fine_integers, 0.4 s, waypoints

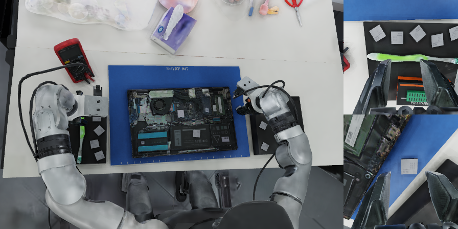R 344 -214 40, 5 8 -100, 60 -80 -3, 40. L 295 289 125, -2 -25 -97, -100 0 2, 34. Camera 150 200 858, 20 -20 -96, -3 -98 19
34404,-21415,3992,-29277,-9686,-1089,4005,29536,28902,12484,20808,-20759,2485,3421

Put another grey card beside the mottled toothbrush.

34964,-21433,3447,-29416,-10031,-1338,4070,29567,28911,12489,20780,-20735,2504,3506
